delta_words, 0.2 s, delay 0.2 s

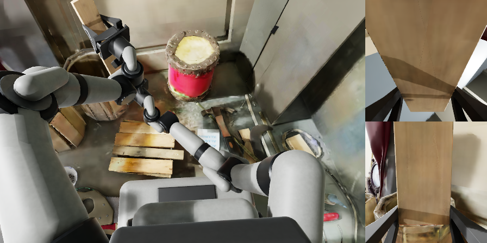R -226 640 508, -74 -17 65, 66 1 75, 55. L -252 428 532, -72 -23 65, -67 -1 -75, 55. Camera 990, 0 89 45, 100 0 0

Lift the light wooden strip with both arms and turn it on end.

R left 1 up 3 ccw 1 close 10 L left 3 tipaway 0 close 41
